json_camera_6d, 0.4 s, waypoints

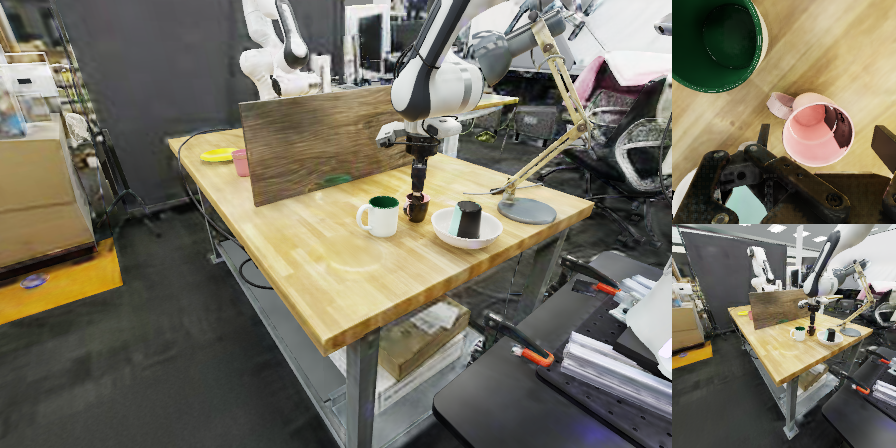R 208 -72 879, 2 87 49, 25 -48 84, 88. Camera 439, -2 -87 -49
{"arm": {"position": [0.208, -0.072, 0.879], "rotation": [-0.969, -0.101, 0.227, 0.247, -0.483, 0.840], "gripper": 0.088}}

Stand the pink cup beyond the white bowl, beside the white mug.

{"arm": {"position": [0.208, -0.124, 0.848], "rotation": [-0.968, -0.098, 0.230, 0.249, -0.483, 0.840], "gripper": 0.088}}
